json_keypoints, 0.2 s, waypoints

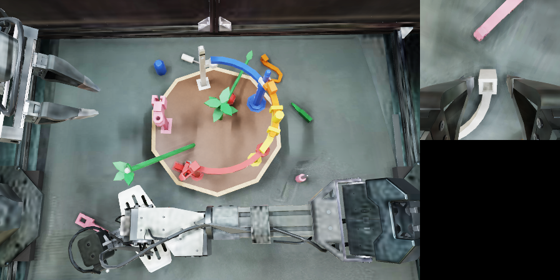R -29 140 18, -7 17 -98, 91 41 1, 39. L 162 183 273, -4 -83 -55, 100 -5 1, 30. Camera 2 5 718, 22 1 -98, -1 -100 -1
{"right": {"points": [-20.6, 120.3, 136.5, -55.6, 128.3, 18.2, -1.6, 152.2, 18.6]}, "left": {"points": [166.5, 282.5, 338.9, 186.5, 181.2, 272.9, 136.7, 183.9, 272.5]}}

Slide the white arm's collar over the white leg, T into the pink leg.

{"right": {"points": [-20.6, 120.6, 136.3, -37.7, 136.3, 18.2, -19.4, 144.4, 18.3]}, "left": {"points": [166.6, 282.8, 338.7, 186.8, 181.5, 272.6, 136.6, 184.2, 272.3]}}
